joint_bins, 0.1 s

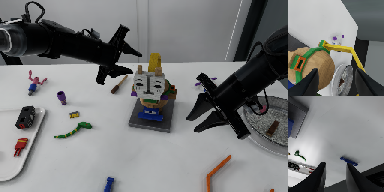R joints 6 97 -63 41 66 54, 300 -139 135, -4 58 -81, -94 -30 -18, 24. L joints -16 116 -90 -70 39 2, 484 12 185, 43 -74 -52, 22 -47 85, 48. Camera -2 -21 470, 76 1 -65, 0 -100 -1

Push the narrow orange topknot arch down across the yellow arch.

131 127 132 120 127 122 59 129 126 132 130 127 141 127
